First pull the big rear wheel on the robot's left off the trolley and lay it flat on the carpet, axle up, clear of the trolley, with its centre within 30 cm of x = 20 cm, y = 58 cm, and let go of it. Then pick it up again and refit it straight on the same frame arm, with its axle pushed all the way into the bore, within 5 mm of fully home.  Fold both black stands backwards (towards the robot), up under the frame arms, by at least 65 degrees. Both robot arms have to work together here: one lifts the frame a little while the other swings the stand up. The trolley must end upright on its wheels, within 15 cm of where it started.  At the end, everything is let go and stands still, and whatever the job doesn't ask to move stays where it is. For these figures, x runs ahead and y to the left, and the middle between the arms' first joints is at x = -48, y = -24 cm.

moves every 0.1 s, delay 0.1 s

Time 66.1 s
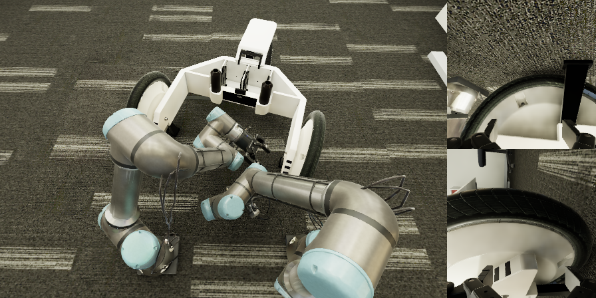C560 R558722343588519544483598491088 L555732374577547458543509590080

L566543584501489484500
L554545572500490485500
L539539553500493488500
L524527534500495492500
L513517520500497495500
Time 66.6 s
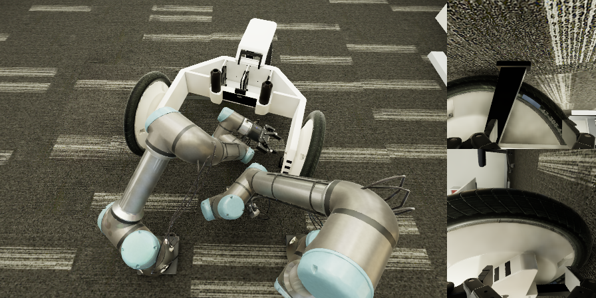C560 R558722343588519544483598491088 L573743397588535467534503594080

L506508510500499497500
L503503506
L501501503
L501500502
hold
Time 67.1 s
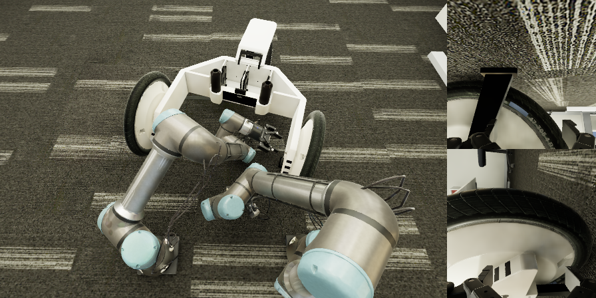C560 R558722343588519544483598491088 L575747401589532468533501594080

hold
hold
hold
hold
R505499504500500500481 L500499500500500501460
R509499507500500500481 L500499500500500501460
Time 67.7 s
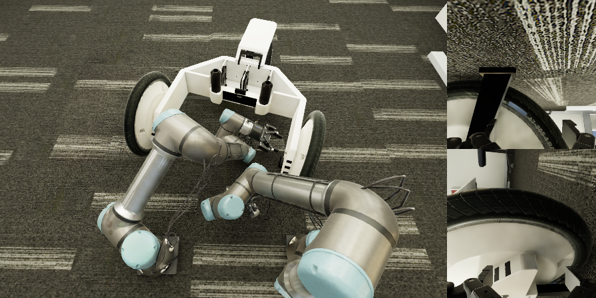C560 R558722343588519544483598491088 L576747401589532468533501594080

R513498511500500500481 L500500500500500501460
R512498510
R513498511500500501492 L500499499500500500460
R515497512 L500500499500500500460
R514497512 L500500499500500500460
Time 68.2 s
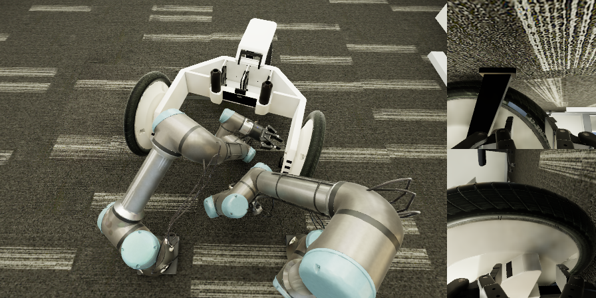C560 R561722346588519544483598491069 L575747401589533468533502594042

R515497513 L500500499500500499460
R515497513 L500500500500500499463
R512497510 L500500500500500499474
R510497508 L500501500500500500489
R508498507
